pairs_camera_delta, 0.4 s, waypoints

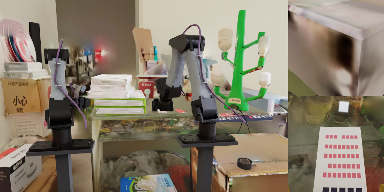R 103 73 1197, -1 36 93, 100 -1 1, 61. L -297 32 1182, 78 -4 63, 63 10 -77, 0. Camera 315, 0 -98 -18

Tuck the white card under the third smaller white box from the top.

R: position x=+6 y=+12 z=+13 rotation rx=+0.4 ry=+1.0 rz=+0.5 grip=-1 | L: position x=+0 y=+0 z=+0 rotation rx=+0.1 ry=-0.1 rz=+0.0
